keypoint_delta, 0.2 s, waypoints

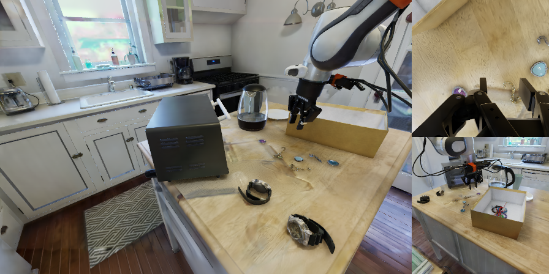R 330 266 578, -7 99 12, 17 13 -98, 43. Camera 382, -3 47 88, 100 6 0

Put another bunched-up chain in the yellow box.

R471514481504499501499500510
